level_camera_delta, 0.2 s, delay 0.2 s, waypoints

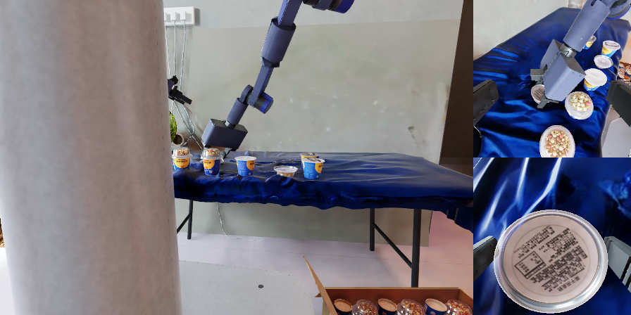R -90 178 974, -45 83 34, 80 20 56, 81. L -178 -29 890, 79 50 37, 42 1 -91, 81. Camera 217, 0 18 98, 100 0 0

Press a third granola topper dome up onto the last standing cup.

R503504495499500500501 L502502497499501501501
